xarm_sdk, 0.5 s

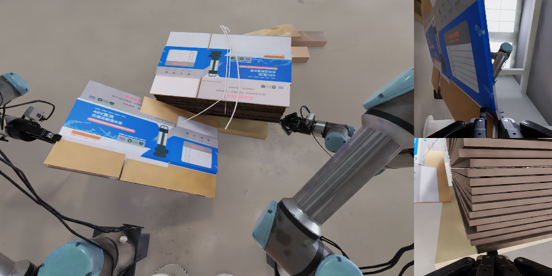R 603 -339 93, 38 84 -38, 91 -41 0, 0. L 352 517 386, -22 -98 3, 2 3 100, 14. Camera 124 -19 999, 38 4 -93, 5 -100 -2
right.set_servo_cartesian([602.6, -339.4, 93.1, -179.4, -67.9, 65.1])
right.set_gripper_position(2)
left.set_servo_cartesian([352.4, 517.4, 385.5, 88.0, 0.5, -12.6])
left.set_gripper_position(140)

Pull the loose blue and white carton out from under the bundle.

right.set_servo_cartesian([602.7, -339.5, 76.6, -179.4, -67.9, 65.1])
right.set_gripper_position(3)
left.set_servo_cartesian([351.0, 521.1, 387.2, 87.9, 0.5, -12.5])
left.set_gripper_position(0)
